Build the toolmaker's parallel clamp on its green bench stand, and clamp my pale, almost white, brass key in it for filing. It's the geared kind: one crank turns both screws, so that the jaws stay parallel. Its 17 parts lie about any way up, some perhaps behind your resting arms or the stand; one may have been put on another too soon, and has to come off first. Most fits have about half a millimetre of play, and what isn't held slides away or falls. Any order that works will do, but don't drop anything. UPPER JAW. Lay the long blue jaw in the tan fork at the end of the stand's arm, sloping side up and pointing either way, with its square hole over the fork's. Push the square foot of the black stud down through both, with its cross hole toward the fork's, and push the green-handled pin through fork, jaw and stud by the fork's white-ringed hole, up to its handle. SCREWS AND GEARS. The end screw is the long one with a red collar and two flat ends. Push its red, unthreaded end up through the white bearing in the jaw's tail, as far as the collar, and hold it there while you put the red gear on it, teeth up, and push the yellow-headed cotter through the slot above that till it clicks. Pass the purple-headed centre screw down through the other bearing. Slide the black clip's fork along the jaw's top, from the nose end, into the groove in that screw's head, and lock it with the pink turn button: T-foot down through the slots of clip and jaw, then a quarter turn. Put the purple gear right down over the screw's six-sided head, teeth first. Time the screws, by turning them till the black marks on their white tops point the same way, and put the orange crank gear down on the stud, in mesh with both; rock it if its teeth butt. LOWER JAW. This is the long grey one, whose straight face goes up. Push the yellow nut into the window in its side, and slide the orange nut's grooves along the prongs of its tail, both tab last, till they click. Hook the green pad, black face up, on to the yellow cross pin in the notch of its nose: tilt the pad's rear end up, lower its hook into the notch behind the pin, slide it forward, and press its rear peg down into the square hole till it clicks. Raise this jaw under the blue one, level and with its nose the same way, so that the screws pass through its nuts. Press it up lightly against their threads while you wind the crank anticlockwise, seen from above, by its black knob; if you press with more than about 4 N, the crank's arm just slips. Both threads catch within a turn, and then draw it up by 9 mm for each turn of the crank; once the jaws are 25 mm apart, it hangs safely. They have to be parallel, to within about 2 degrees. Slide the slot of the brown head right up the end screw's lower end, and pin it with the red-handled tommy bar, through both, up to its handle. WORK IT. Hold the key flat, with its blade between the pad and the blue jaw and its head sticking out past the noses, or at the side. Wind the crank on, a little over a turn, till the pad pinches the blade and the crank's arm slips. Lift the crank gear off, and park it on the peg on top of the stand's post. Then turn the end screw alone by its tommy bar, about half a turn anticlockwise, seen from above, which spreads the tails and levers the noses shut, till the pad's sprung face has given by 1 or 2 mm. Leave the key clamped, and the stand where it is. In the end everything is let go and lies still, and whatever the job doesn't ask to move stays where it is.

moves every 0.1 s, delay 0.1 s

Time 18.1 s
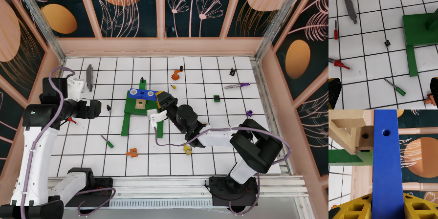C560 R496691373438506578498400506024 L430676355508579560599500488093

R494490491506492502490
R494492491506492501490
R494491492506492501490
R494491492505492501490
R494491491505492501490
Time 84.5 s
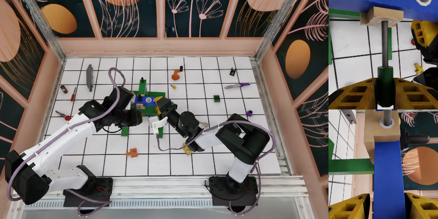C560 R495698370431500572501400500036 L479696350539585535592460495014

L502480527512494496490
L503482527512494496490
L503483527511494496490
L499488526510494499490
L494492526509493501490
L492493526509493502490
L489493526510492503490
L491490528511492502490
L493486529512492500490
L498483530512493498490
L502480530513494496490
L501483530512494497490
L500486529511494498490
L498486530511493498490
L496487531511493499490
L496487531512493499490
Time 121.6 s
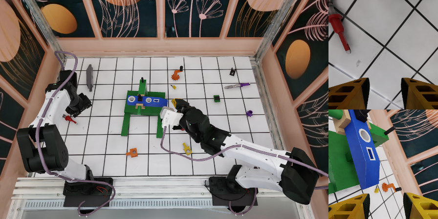C560 R510686359447529580536423552037 L411716372492597524574490566034

R504494500488502508500 L461519505498489507500
R505496500487502508500 L457517507499488507500
R507494501485503509500 L448520507498485508500
R505493500488502508500 L458516506498488507500
R505493499488502508500 L458513507499488507500
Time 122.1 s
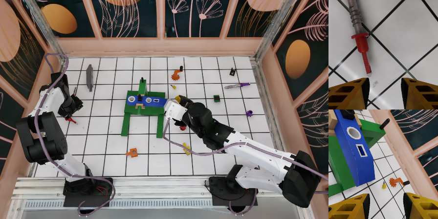C560 R513684361448535578546434560037 L397724373486597518565496576034

R506495499486502508500 L455512508500486507500
R508494500485503509500 L446516508500483508500
R505493499488502508500 L456514505499487507500
R506494497485503509500 L472509502499492506500
R508494497482504511500 L483503502500495505500
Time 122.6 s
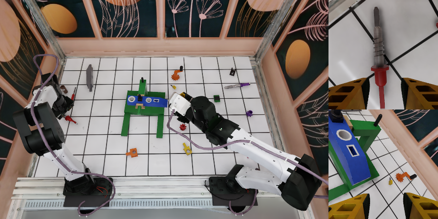C560 R515683362448540576555448565037 L385729375480597515554498584034

R512492497478506513500 L486502501500496505500
R513492496476506513500 L487502501500497504500
R513495492475506513500 L487502500499497504500
R513497490474505513500 L489503499499497503500
R512499487473505513500 L492503499499498503500
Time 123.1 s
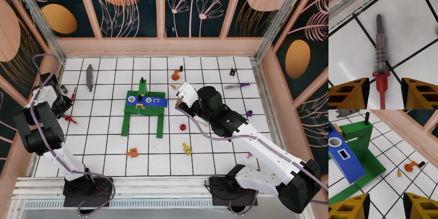C560 R521678364448548571568472568037 L383728376477596515552499585034

R512499486473506513500 L496503499
R510498485474505512500 L499502499
R509500484475504510500 L500502499
R507501485478503509500 L501502498
R505503485479502507500 L501502498
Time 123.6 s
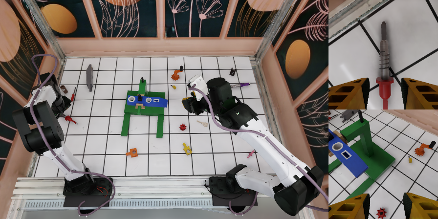C560 R526674363446556563576501565037 L381729376475596515551500586034

R504504486480502507500 L501501499
R504502487481502506500 L501501499
R504502488483502506500 L501501499
R501503490486501504500 L501501499
R500504491490499502500 L501501499
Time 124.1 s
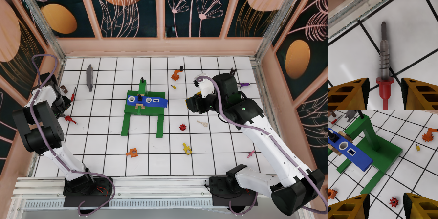C560 R529673361444561556579518559037 L381729376475596515551500586034

R498504493492498501500 L501501499
R499503494494499500500 L501501499
R499501496495499500500 L501501499
R499501496496499500500 L501501499
R499501497497499500500 L501501499
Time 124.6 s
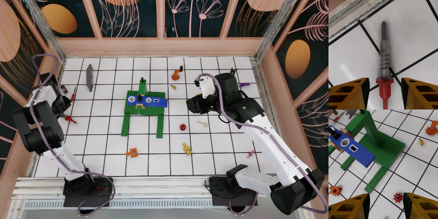C560 R529674360443563552578522558037 L381729376475596515551500586034

R500502497 L501501499
R500501498
hold
L501501499
L501501499
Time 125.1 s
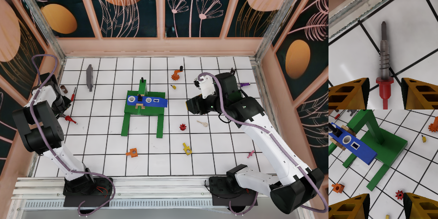C560 R529674359443565550578524558037 L381729376475596515551500586034

hold
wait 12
L498511500500500499512
L496519501500499499512
L495523503500499499506
L494520507
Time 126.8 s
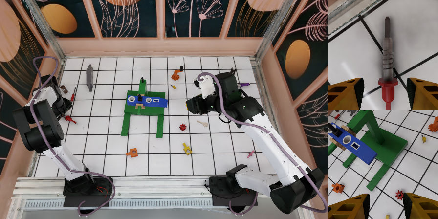C560 R529674359443565550578524558037 L381733374476596512550502586045

L493513511504500500500
L493509511505500501500
L494506510504501501500
L496506509503501501500
L496506508503501501500
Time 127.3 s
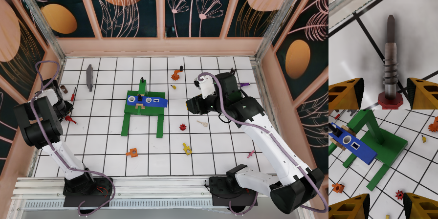C560 R529674359443565550578524558037 L379739375476596511549502587045

L495506508503501500500
L496506507503501500500
L496505507503501500500
L497503507503502501500
L498501506503502501500
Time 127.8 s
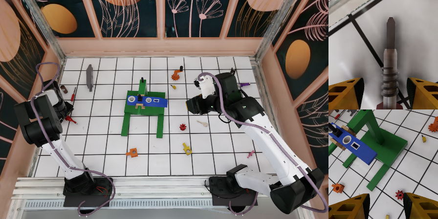C560 R529674359443565550578524558037 L378742376476596511549502587045

L498501506503502501500
L498501506502502501500
L498501505
L498501505
L499501504
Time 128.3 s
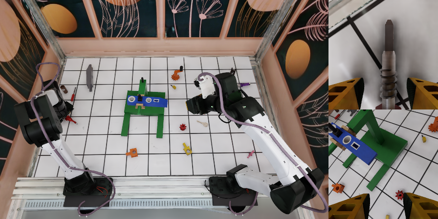C560 R529674359443565550578524558037 L378742376476596512549501587045

L499501504
L499501503
L499501502
L500501502
L500501501501500499460
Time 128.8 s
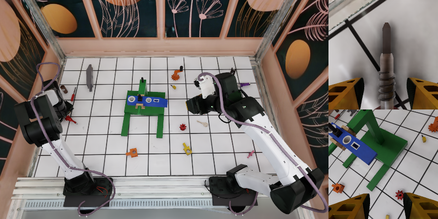C560 R529674359443565550578524558037 L378742377475596513550501587045

L500501501501500499460
L500501498500500499476
L501501497499500499486
L501501497499500499486
L501501497499499500485
L501501497
L501501497
L501501497
L501501497
L500501497
L501501497
L501501497
L501501497
L500501497
L501501497
L501501497
L503488497498495499490
L506475496497490498490
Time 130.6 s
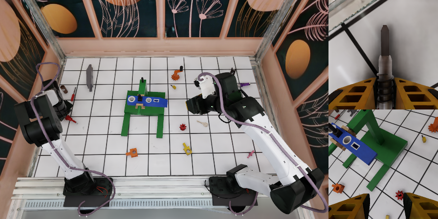C560 R529674359443565550578524558037 L378742378476596515550499587016

L507474493497482498490
L506473491496477498490
L507476491498474500490
L507478490498473501490
L508481487499472502490
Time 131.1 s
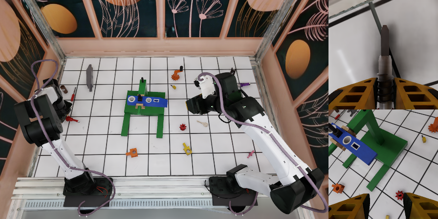C560 R529674359443565550578524558037 L380740373478598503529503596016

L507481487499471503490
L508479489501471504490
L509479490501470505490
L509477494502475505490
L509476497503479506490
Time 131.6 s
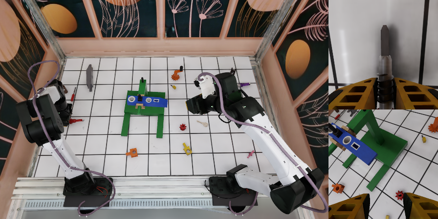C560 R529674359443565550578524558037 L383740367479597492495507600016

L508475499504482506490
L507474501505484507490
L506480502505487506490
L504485502504490506490
L504488501503493505490
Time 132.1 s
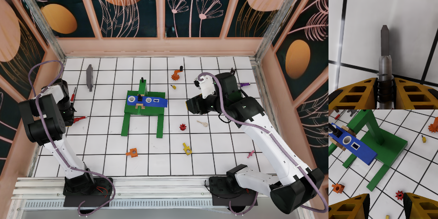C560 R529674359443565550578524558037 L387739366478597490475504597016

L503490502503495505490
L502492504503496505490
L501493505504496505490
L500492507504497505490
L500494507504498505490
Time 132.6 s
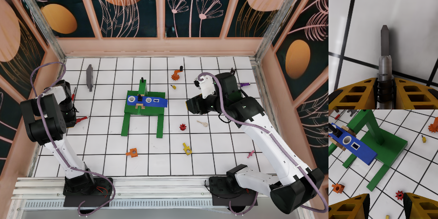C560 R529674359443565550578524558037 L388741365477597488468504595016

L500495508504498505490
L500494507503499504490
L499492507503499504490
L499492506502500504490
L499491506502500504490
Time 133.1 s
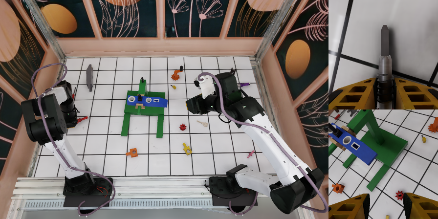C560 R529674359443565550578524558037 L389742366476597490466502594016

L499492505501500504490
L499492505501501503490
L499492505501501503490
L498492504
L498493504
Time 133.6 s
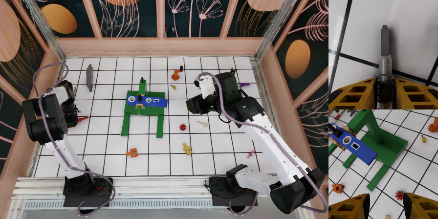C560 R529674359443565550578524558037 L389741366474596489466501594016

L498493504
L499493504
L500494503
L500496501
L501497499
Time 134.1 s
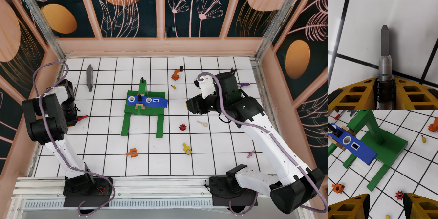C560 R529674359443565550578524558037 L388741367473596491466500594016

L500497499
L501497499
L501497499
L500499499
L500500500
hold
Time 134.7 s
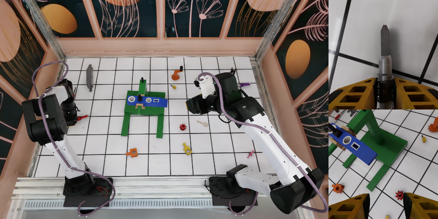C560 R529674359443565550578524558037 L388740367473596491466499594016

hold
L500502500
L500504500
L500506500
L500508500
L499510500
L498512499500499500490
L498513499
L498515499
L498517499
L498519499
L499519497
L499519496
L499519495
L500518494
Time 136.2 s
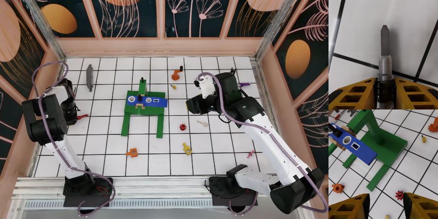C560 R529674359443565550578524558037 L388740368472596493466497594016

L500518494
L500518494
L499516495
L499510497
L500500500500500500490
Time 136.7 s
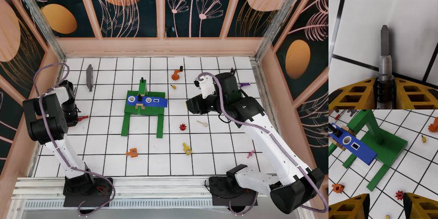C560 R529674359443565550578524558037 L388742367473596491466499594016

hold
L500499500
L499498500
L499498499
L499497499
L500496499
L500496499
L500496499500500500515
L499496499500500500515
L499496499500500500512
L500496499
L500496499
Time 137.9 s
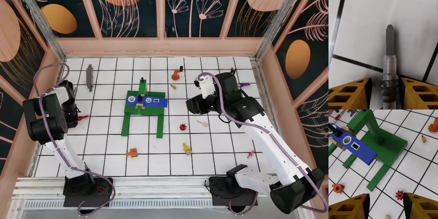C560 R529674359443565550578524558037 L388742367473596491466499594029

L500496499
L500496499
L500496499
L500496499
L500496500
L500497501
L500498501
hold
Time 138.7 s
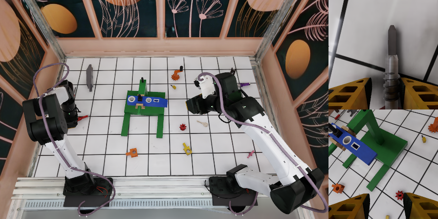C560 R529674359443565550578524558037 L388741367473596491466499594029

L500499502
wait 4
L504477502500501500500
L510455504500503500500
L506457503499510498500
L504471498496517497500
L502493491491523495500
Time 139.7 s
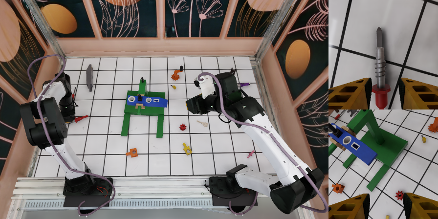C560 R529674359443565550578524558037 L388729370471596496470495595029

L501504490489527494500
L500504494491529494500
L499504496492529494500
L500503497493529494500
L501503498494529494500
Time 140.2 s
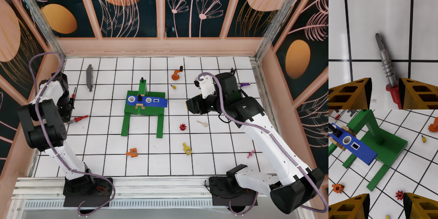C560 R529674359443565550578524558037 L388728368473596494501506600029

L502502498494530494500
L502503498494530494500
L502504498494530495500
L502505497494530495500
L502505497494529495500
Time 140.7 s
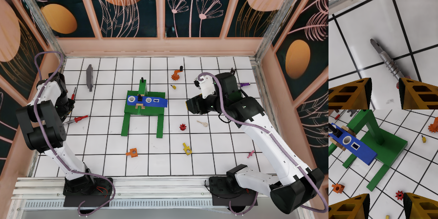C560 R529674359443565550578524558037 L387726368474596496535514593029

L503506497494529495500
L504507497494529495500
L504508497494530496500
L504508496493530496500
L503508497494529496500
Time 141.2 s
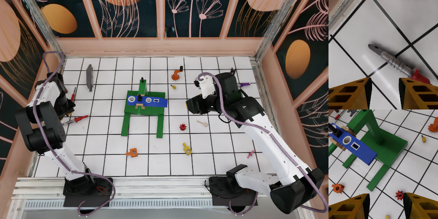C560 R529674359443565550578524558037 L387726367474597497564520574029

L503508498494529496500
L503508498494529496500
L504508499494529496500
L504508499494529496500
L504508499494529495500
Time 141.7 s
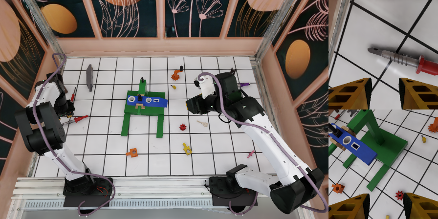C560 R529674359443565550578524558037 L387726366474597497585525546029

L504508499494529495500
L505508499494529495500
L505508498494529495500
L505508498494529495500
L505508498494529495500
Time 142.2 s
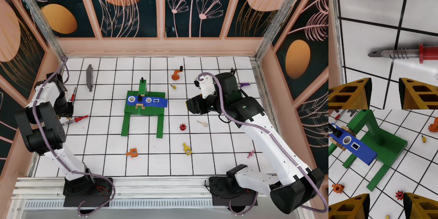C560 R529674359443565550578524558037 L387726366474597497596526513029

L505508498493529495500
L505508498493529495500
L505508498493529495500
L505508498493529495500
L505508498493529494500
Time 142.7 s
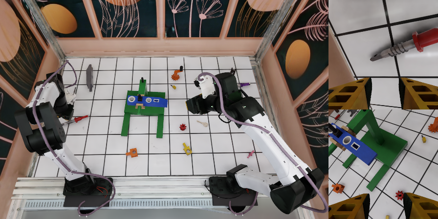C560 R529674359443565550578524558037 L387726366474597497594525478029

L505508498493529494500
L505508499493529493500
L505508499493529493500
L505508500493529493500
L505507501493530493500
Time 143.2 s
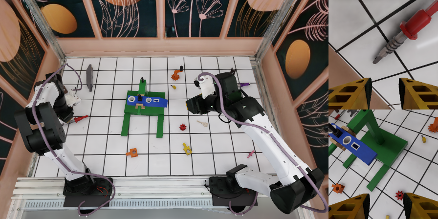C560 R529674359443565550578524558037 L387726365475597497582519445029

L505507502493530492500
L504507503493529492500
L503507504494529492500
L503508505493529492500
L504509504493529491500
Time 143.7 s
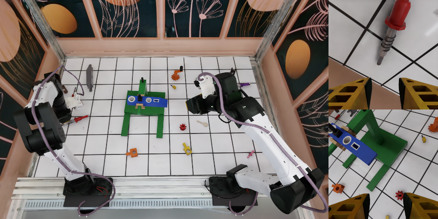C560 R529674359443565550578524558037 L386725365477597497559512420029

L504510504492530491500
L504513502494522491500
L505514501495514492500
L506514501496507492500
L506514501497504493500
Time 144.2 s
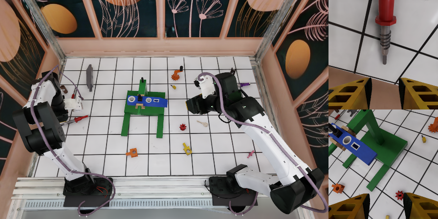C560 R529674359443565550578524558037 L385724366478598497536506407029

L506514502498502493500
L506514502498502494500
L505512501499501495500
L503507502500500497500
L501502502
